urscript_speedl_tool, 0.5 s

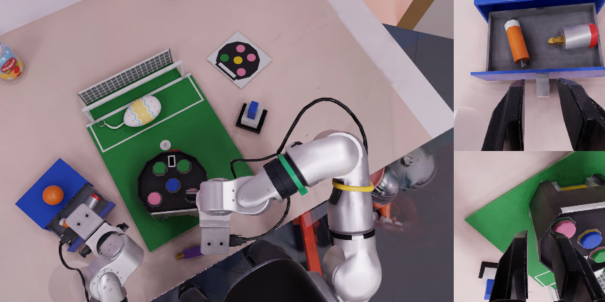R -31 774 152, -11 98 13, -99 -11 -3, 18. L -283 859 112, -57 74 35, 61 10 79, 27. Camera 915, 0 95 32, 100 0 0

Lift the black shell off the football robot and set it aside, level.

speedl(in_tool([-0.023, 0.002, 0.020, 0.12, -0.63, -0.15]), a=5) # right
rq_move(203) # right
speedl(in_tool([0.000, -0.001, 0.000, 0.00, 0.00, 0.00]), a=5) # left
rq_move(169) # left
